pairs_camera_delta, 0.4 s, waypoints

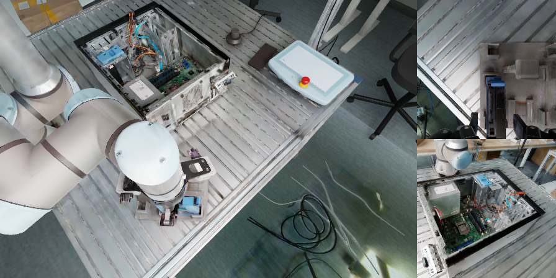R -82 153 563, -1 45 89, 4 -89 45, 50. Camera 728, 0 -45 -89

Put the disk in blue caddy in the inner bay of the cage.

position x=+0 y=+0 z=+2 rotation rx=+0.2 ry=+0.3 rz=-0.1 grip=-50
